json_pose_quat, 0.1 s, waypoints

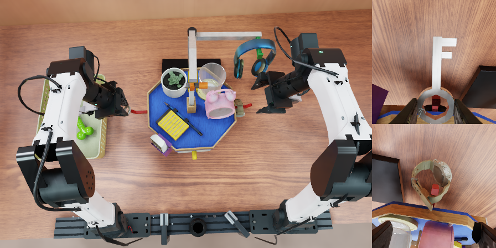R 345 -180 165, 4 49 -87, -99 -12 -11, 73. L 337 221 138, 1 -41 -91, 100 3 -1, 31. Camera 33 31 895, 32 0 -95, -2 -100 -1
{"right": {"position": [0.345, -0.180, 0.165], "rotation": [0.205, -0.734, 0.630, 0.148], "gripper": 0.073}, "left": {"position": [0.337, 0.221, 0.138], "rotation": [0.148, 0.680, 0.703, -0.148], "gripper": 0.031}}

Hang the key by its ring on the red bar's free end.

{"right": {"position": [0.345, -0.180, 0.164], "rotation": [0.202, -0.733, 0.632, 0.149]}, "left": {"position": [0.338, 0.214, 0.134], "rotation": [0.147, 0.686, 0.697, -0.149], "gripper": 0.000}}
